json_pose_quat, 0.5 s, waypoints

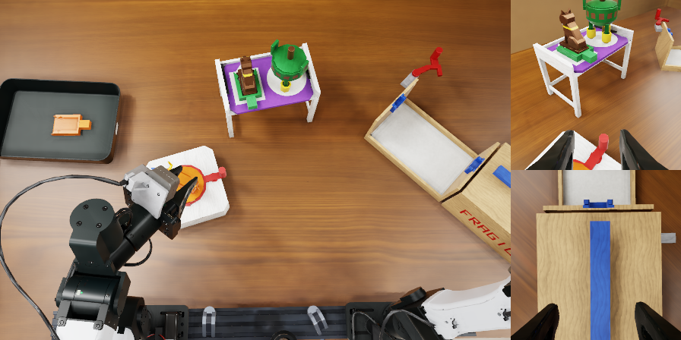R 215 -483 198, 31 29 -90, 70 -72 1, 51. L 239 140 200, 76 -58 -30, -61 -79 -1, 31. Camera 29 22 903, 30 0 -95, -1 -100 0
{"right": {"position": [0.215, -0.483, 0.198], "rotation": [0.079, -0.904, -0.367, -0.206], "gripper": 0.051}, "left": {"position": [0.239, 0.140, 0.200], "rotation": [0.187, 0.764, -0.260, 0.561], "gripper": 0.031}}

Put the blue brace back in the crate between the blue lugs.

{"right": {"position": [0.203, -0.500, 0.190], "rotation": [0.080, -0.906, -0.370, -0.189], "gripper": 0.052}, "left": {"gripper": 0.030}}
